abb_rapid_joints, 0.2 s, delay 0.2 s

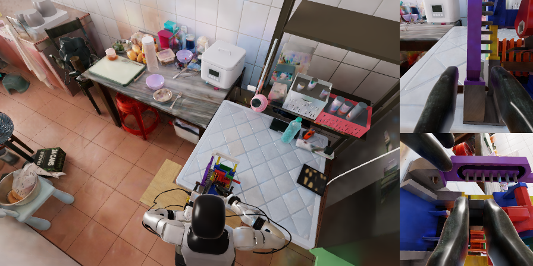R joints -19 -56 41 -36 -15 15 0, 266 -45 127, 71 66 -25, 49 -21 85, 14. L joints -36 52 -83 -16 -31 -25 59, 275 41 101, 94 -35 -2, -35 -94 -3, 34. Camera -139 36 1199, 57 3 -82, 8 -100 2
T_ROB_R: MoveAbsJ [-18.7,-56.5,41.5,-36.4,-15.1,15.1,0.2], vmax, fine, tool0;
T_ROB_R: g_MoveTo 13.8;
T_ROB_L: MoveAbsJ [-36.4,52.2,-83.2,-16.0,-31.0,-25.1,59.4], vmax, fine, tool0;
T_ROB_L: g_MoveTo 33.5;

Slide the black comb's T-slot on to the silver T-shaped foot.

T_ROB_R: MoveAbsJ [-18.8,-56.0,42.0,-35.3,-15.7,14.2,-0.2], vmax, fine, tool0;
T_ROB_R: g_MoveTo 0.0;
T_ROB_L: MoveAbsJ [-38.4,50.3,-82.2,-13.0,-34.0,-24.9,57.3], vmax, fine, tool0;
T_ROB_L: g_MoveTo 33.1;
